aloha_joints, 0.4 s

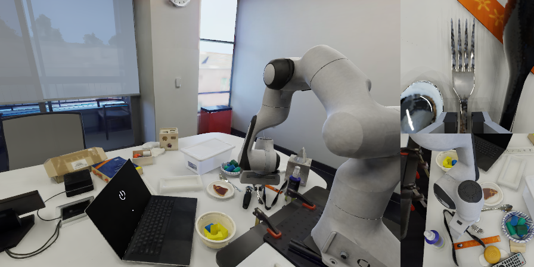R joints -24 58 -1 -121 19 178 42, 425 -233 24, -1 0 -100, -65 -76 1, 13. Camera -84 572 651, 74 -58 -34, -61 -79 3
[-0.424, 1.004, -0.016, -2.112, 0.332, 3.102, 0.731, 0.16]

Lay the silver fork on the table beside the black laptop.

[-0.428, 1.034, -0.012, -2.087, 0.333, 3.114, 0.732, 0.18]
